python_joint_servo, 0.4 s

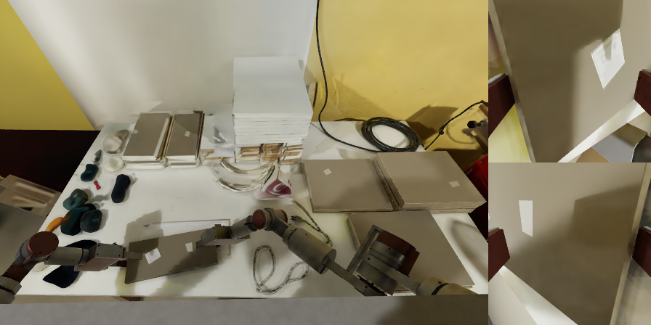R joints 132 -104 -143 -29 68 47 3, 400 147 42, 4 65 -76, 25 -74 -62, 83. L joints -76 -65 94 -93 -64 67 0, 346 429 43, 17 -61 -77, 8 -77 63, 84. Torso joints 368. Base. Head 0 50. Camera 58 3 934, 65 0 -76, -2 -100 -1
right.servo_j([2.311, -1.819, -2.493, -0.514, 1.190, 0.822, 0.049])
right.gripper.move(0.083)
left.servo_j([-1.331, -1.141, 1.636, -1.618, -1.116, 1.173, 0.000])
left.gripper.move(0.084)
torso.move(0.368)
base.move(0.000, 0.000, 0.000)
head.move(-0.001, 0.872)

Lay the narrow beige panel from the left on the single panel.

right.servo_j([2.309, -1.810, -2.488, -0.523, 1.202, 0.828, 0.031])
right.gripper.move(0.084)
left.servo_j([-1.332, -1.141, 1.635, -1.613, -1.126, 1.173, 0.010])
base.move(0.000, 0.000, -0.001)
head.move(0.000, 0.870)
